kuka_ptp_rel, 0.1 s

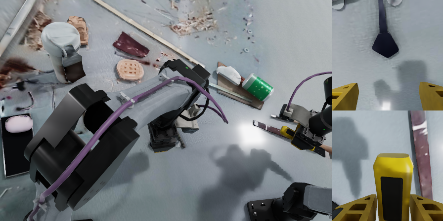R joints -19 75 52 -66 0 -70, 193 -380 93, 2 -1 -100, 77 -63 2, 30. L joints -49 109 84 -68 0 34, 222 52 82, -3 3 -100, -99 -11 3, 60. Camera -26 197 697, 44 -26 -86, -12 -97 23

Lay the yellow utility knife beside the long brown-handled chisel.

R: PTP_REL {A1 -0.31, A2 1.27, A3 -2.35, A4 3.47, A5 0.12, A6 -0.41}
R: GRIP(0.0)
L: PTP_REL {A1 0.08, A2 -0.08, A3 -0.52, A4 0.68, A5 -0.06, A6 0.04}
L: GRIP(59.9)
